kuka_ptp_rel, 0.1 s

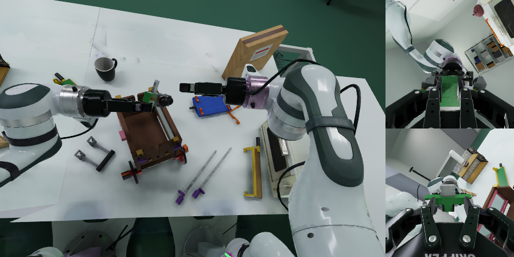R joints -52 -28 50 -125 102 87 -50, 476 -53 441, 8 98 -16, 56 -17 -81, 56. L joints -15 -8 1 -133 -101 88 -109, 433 36 398, -11 -98 16, 56 -19 -80, 25. Camera 150 11 868, 43 -18 -89, -2 -98 19

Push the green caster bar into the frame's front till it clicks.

R: PTP_REL {A1 -0.98, A2 -0.17, A3 1.87, A4 1.28, A5 -2.65, A6 2.42, A7 0.72}
R: GRIP(44.1)
L: PTP_REL {A1 0.78, A2 0.71, A3 0.39, A4 3.24, A5 3.12, A6 0.24, A7 0.44}
L: GRIP(0.0)
